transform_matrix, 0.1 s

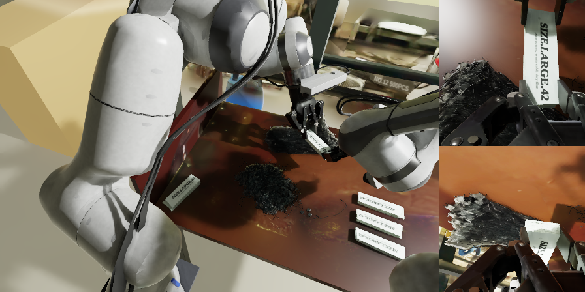R 495 -95 102, 36 43 -83, -77 63 0, 37. L 555 -22 102, -33 -42 -85, -79 61 0, 37. Camera -119 12 731, 61 25 -75, 37 -93 -1
right matrix: -0.522 -0.775 0.357 0.495 -0.643 0.633 0.432 -0.095 -0.560 -0.004 -0.828 0.102; gripper: 0.037
left matrix: -0.516 -0.790 -0.330 0.555 -0.670 0.612 -0.419 -0.022 0.533 0.005 -0.846 0.102; gripper: 0.037

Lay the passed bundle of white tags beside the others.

right matrix: -0.523 -0.774 0.358 0.495 -0.642 0.633 0.432 -0.096 -0.561 -0.004 -0.828 0.102; gripper: 0.000
left matrix: -0.517 -0.790 -0.329 0.555 -0.670 0.613 -0.419 -0.023 0.533 0.004 -0.846 0.102; gripper: 0.059
